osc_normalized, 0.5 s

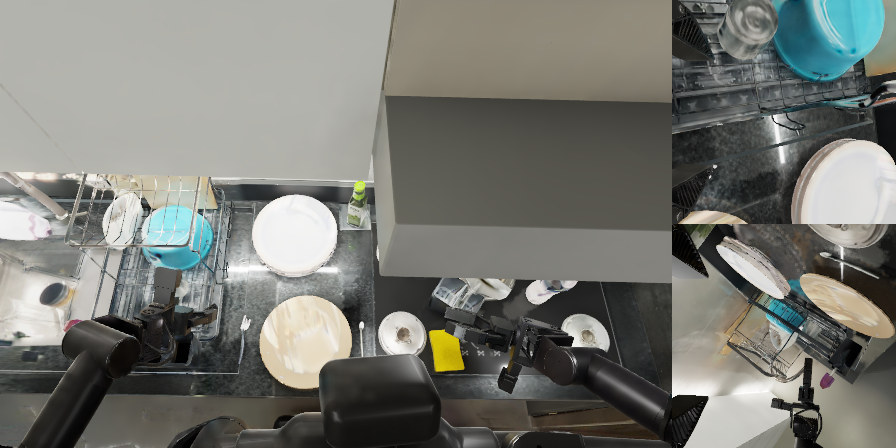R 294 -212 215, 31 95 -8, -52 24 82, 98. L 344 391 158, 48 -11 -87, -19 -98 2, 90. Camera 36 54 1279, 43 -1 -90, -1 -100 1

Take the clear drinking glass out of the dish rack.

[0.000, 0.000, 0.000, 0.000, 0.000, 0.000, -0.90, 0.109, 0.355, -0.065, -0.031, -0.202, -0.073, -0.75]
